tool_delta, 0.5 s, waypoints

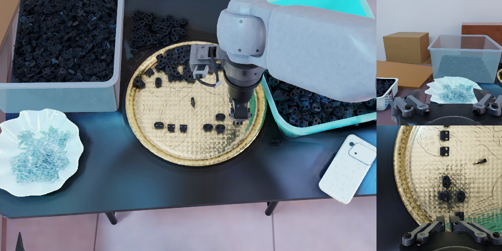R 100 887 422, 3 100 -6, 3 6 100, 9. L -318 771 160, -12 25 96, 99 -2 13, 90. Camera 915, 0 90 43, 100 0 0

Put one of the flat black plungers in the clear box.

R493524477498493500520
